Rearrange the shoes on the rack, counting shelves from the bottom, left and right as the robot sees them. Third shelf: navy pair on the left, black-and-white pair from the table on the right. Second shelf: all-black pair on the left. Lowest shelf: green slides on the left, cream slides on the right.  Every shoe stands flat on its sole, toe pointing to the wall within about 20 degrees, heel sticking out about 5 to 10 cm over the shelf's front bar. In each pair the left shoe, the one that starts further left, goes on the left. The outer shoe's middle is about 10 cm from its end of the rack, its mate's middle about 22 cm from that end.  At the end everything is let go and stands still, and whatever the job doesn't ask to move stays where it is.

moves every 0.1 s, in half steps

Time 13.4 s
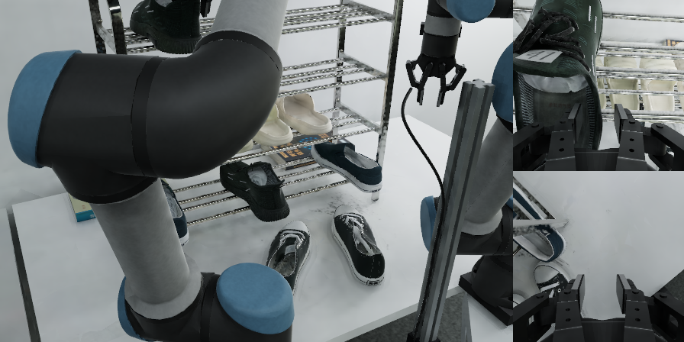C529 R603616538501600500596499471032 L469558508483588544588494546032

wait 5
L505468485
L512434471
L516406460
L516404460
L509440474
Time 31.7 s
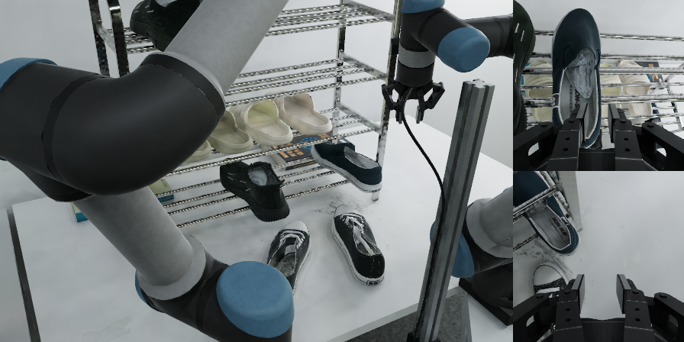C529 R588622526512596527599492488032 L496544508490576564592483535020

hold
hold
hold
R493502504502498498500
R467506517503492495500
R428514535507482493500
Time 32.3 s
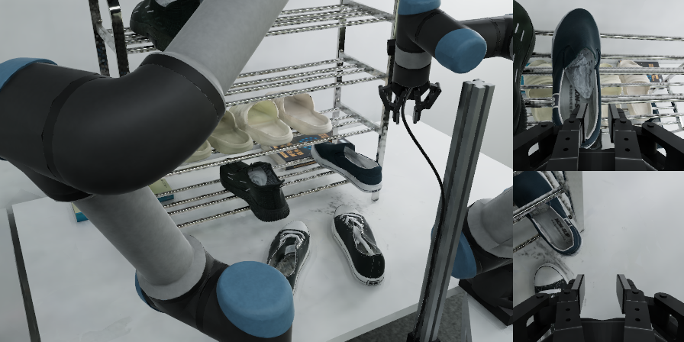C529 R585623528512595529599490490032 L496544508490576564592483535020

R383524546510474490500
R341540542514468489500
R305556525516464489500
R283572497518460490500
R277586466521460492500
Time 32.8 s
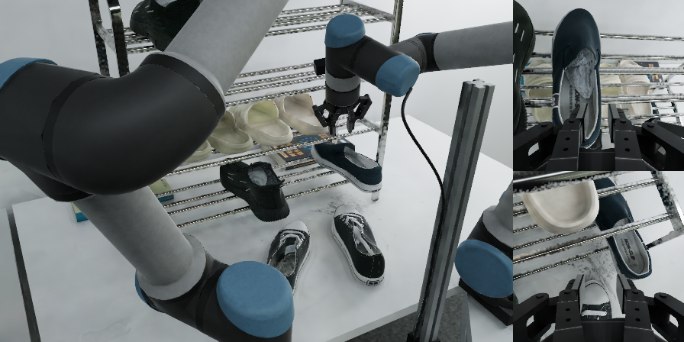C529 R546634533510590543597482515032 L496544508490576564592483535020

R290592439521464494500
R319590423518468496500
R360574424514474497500
R411550445508484500500
R458522476504494501500
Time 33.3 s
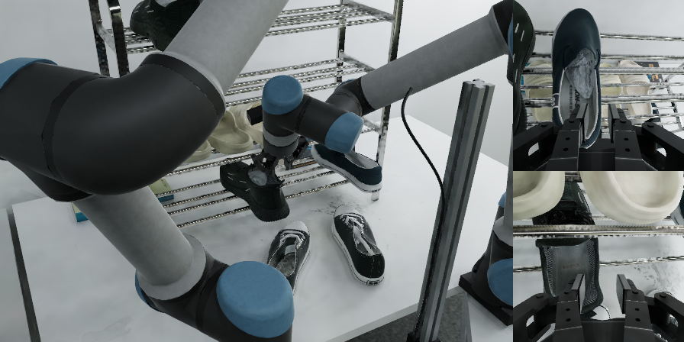C529 R514651518502584554592477532032 L496544508490576564592483535020

R489506494
hold
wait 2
R500508508
R499518516
R502526522
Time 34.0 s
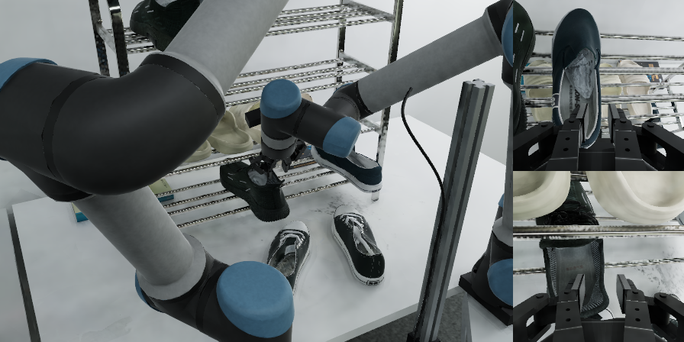C529 R513653520502584555592477532032 L496544508490576564592483535020

R502528520
R504528518
R503526516
R502520512
R502518510
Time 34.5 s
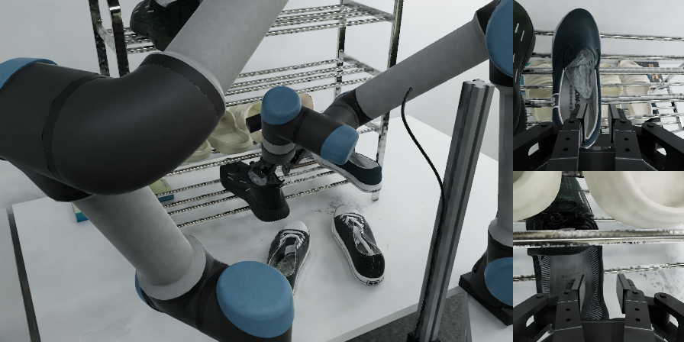C529 R513657523502584555592477532032 L496544508490576564592483535020

R502518510
R502520512
R502520510
R502518508
R502518508
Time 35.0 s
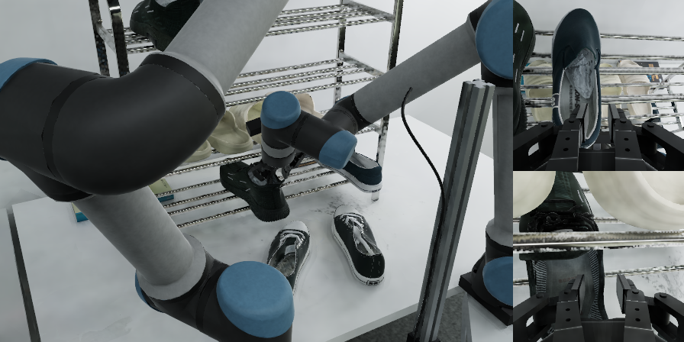C529 R513661525502584555592477532032 L496544508490576564592483535020

R502516508
R503514505
R503512505
R503512505
R501512506
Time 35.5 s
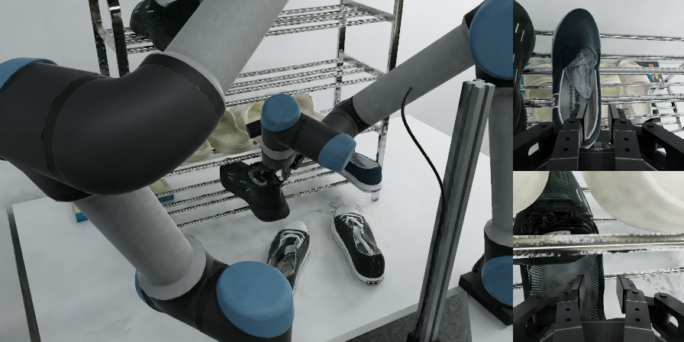C529 R513663527502584555592477532032 L496544508490576564592483535020

R503512504
R503512504
R503510504
R500510502
R500508502
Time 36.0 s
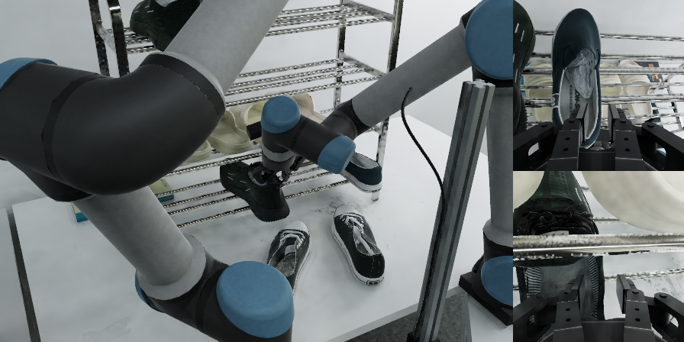C529 R513664528502584555592477532032 L496544508490576564592483535020

R500510502
R502506502500500500468
R502506502500500500468
R502504502500500500469
R500502502500500498484
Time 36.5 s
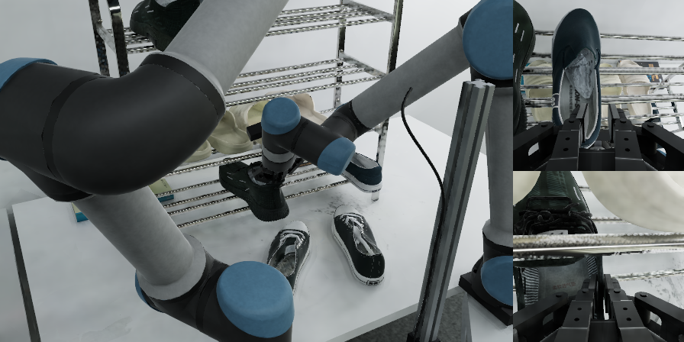C529 R513664528502584555592477532006 L496544508490576564592483535020

R500504500500500498494
R502504500500500498494
R500502500500500500494
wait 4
R500496500
R500490500
R500492500
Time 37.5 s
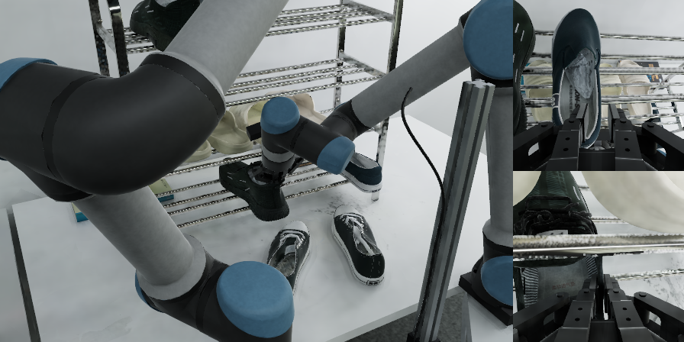C529 R514664528502584555592476532006 L496544508490576564592483535020

R500494500
R498496500
R498496500
R498496500
R498496500
R500496500
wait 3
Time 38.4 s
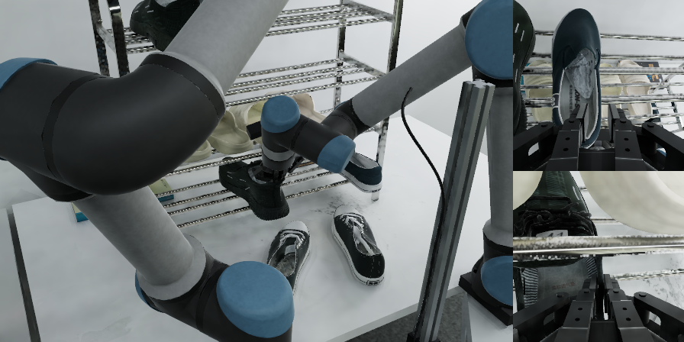C529 R514664528502584555592477532006 L496544508490576564592483535020

hold
R508494490498500500495
R531482463494502499495
R566470425487504497495
R602462389483508495495
R629464370478510494495
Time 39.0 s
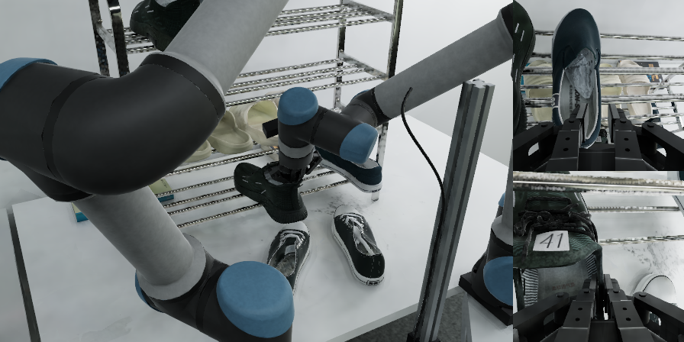C529 R526658514506588548592477531006 L496544508490576564592483535020

R640472365478510494495
R638484376480510492495
R618494398486508493495
R580500433491506494495
R537502470
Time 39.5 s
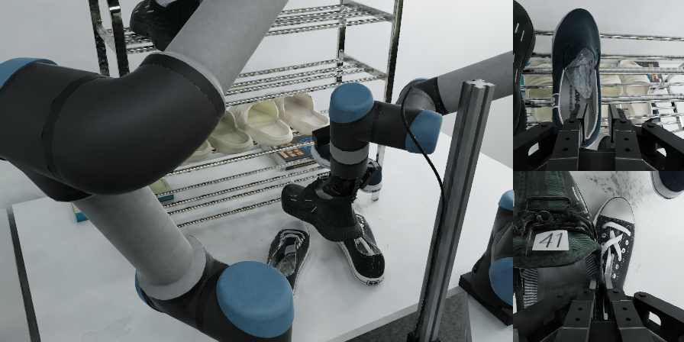C529 R551655491512592536593477528005 L496544508490576564592483535020

R511502492
R502504500
R502504500
R502504500
R502504500
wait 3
R512484500499506504495
R536452497498520511495
R546438497499524515495
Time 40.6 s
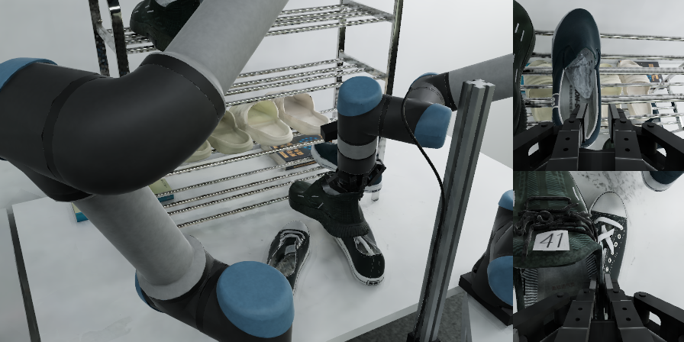C529 R556650491512593534595480522005 L496544508490576564592483535020

R530456498500516510495
R508484500501504504495
hold
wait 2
R514492509502504500495
R553478532507512496495
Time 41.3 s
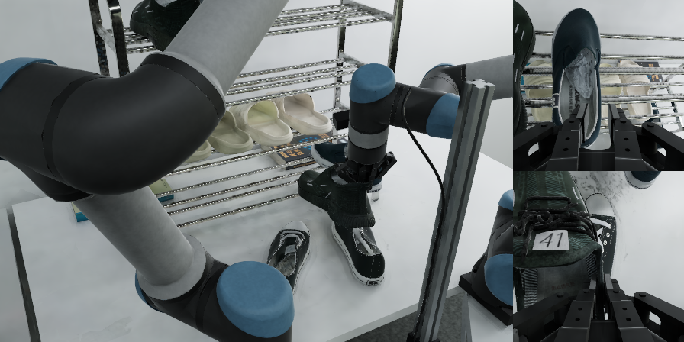C529 R560646491512593534597482516005 L496544508490576564592483535020

R608462558513522491495
R659452572520532486495
R688450564521536481495
R699456543522540479495
R681466518518536480495
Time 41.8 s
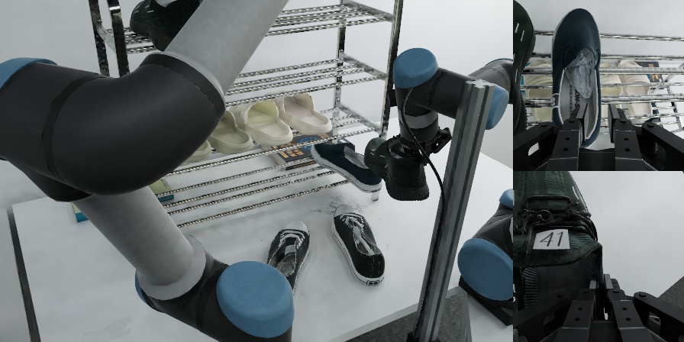C529 R596636504532585542595470488005 L496544508490576564592483535020

R647478501513532483495
R595488493508520488495
R544496495503510493495
R512500498
hold
